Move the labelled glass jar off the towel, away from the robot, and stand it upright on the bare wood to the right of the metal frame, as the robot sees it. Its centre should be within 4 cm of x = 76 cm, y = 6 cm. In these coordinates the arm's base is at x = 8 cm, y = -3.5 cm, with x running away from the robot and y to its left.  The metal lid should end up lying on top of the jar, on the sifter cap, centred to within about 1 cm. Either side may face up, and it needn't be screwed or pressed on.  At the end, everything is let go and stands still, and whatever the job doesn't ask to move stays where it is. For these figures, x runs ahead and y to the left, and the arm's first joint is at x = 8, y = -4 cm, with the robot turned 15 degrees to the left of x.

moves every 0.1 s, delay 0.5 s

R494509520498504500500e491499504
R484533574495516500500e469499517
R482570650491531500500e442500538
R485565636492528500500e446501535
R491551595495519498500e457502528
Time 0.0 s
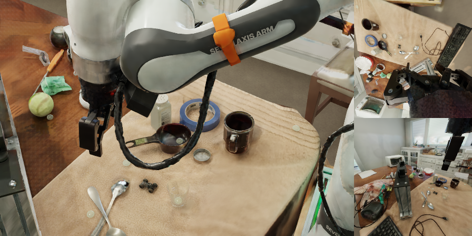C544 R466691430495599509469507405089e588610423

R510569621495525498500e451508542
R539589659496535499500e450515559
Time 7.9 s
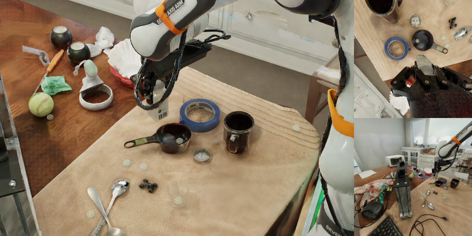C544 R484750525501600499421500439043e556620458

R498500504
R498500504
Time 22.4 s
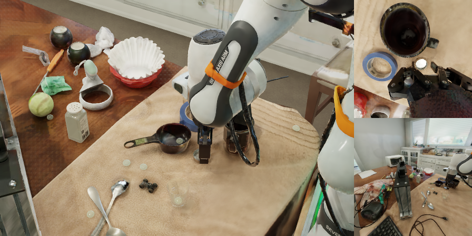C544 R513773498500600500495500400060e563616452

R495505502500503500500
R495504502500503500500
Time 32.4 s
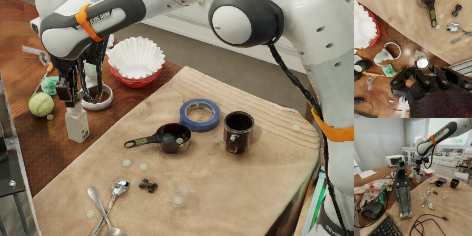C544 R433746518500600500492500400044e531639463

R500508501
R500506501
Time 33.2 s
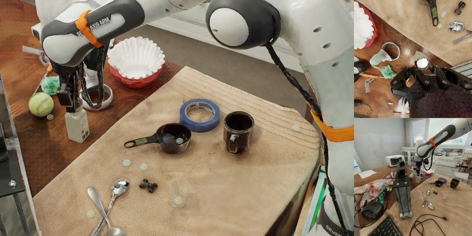C544 R433750518500600500492500400044e530640463

hold
hold
hold
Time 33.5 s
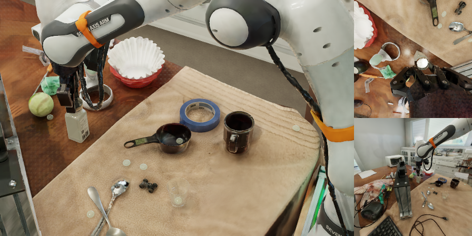C544 R433750518500600500492500400044e530640463

R500499501499500500516
R500499501499500500516
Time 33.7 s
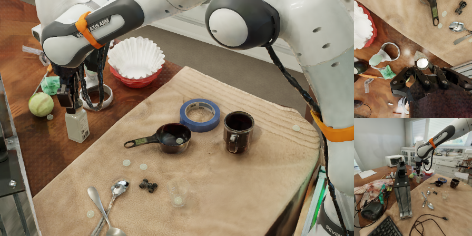C544 R433751518500600500492500400044e530640463

R499499501499500500516
R499499500499500500509
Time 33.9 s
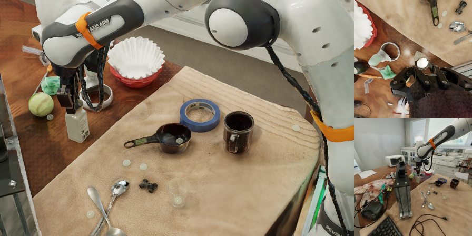C544 R433751518500600500492500400044e530640463

R498499499
R498499498
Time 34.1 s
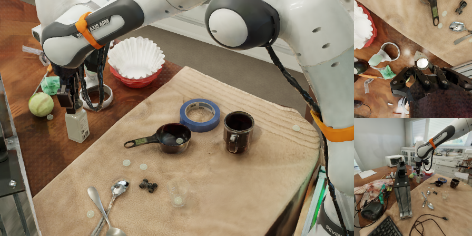C544 R433751518500600500492500400044e530640463

R498499498
R498499498
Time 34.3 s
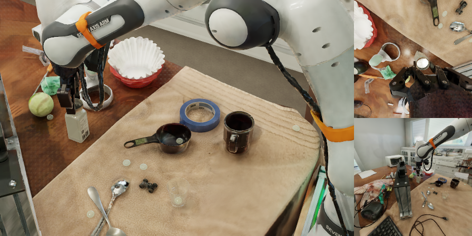C544 R433751519500600500492500400055e530640464

R499500498
hold
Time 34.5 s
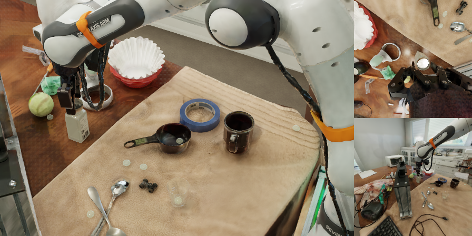C544 R433751519500600500492500400060e530640464

hold
R500491499500500499530
R500480499500500500530
R500461500500500500526
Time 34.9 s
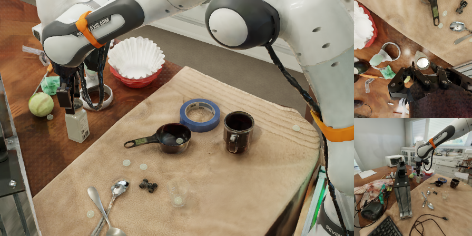C544 R433751519500600500492500400060e530640464

R501445499500500500517
R503445498500500500508
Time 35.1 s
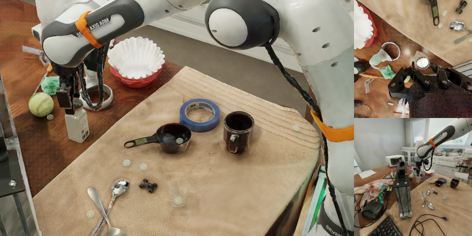C544 R432751519500600500492500400060e530640464

R504451497
R505469496
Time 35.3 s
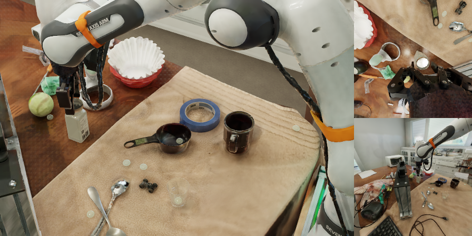C544 R432750519500600500492500400067e530640464

R505485496
R505496496
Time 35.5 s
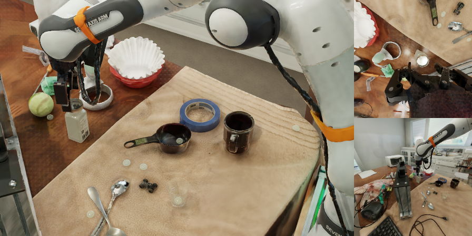C544 R432746519500600500492500400085e530640463

R504499497
R504499497
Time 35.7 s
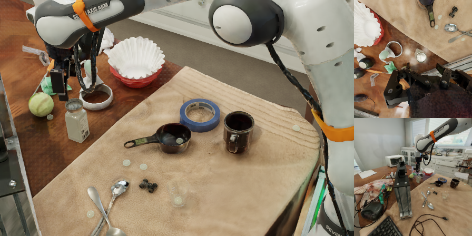C544 R431738520500600500492500400089e531638463

R504499497
R503499497
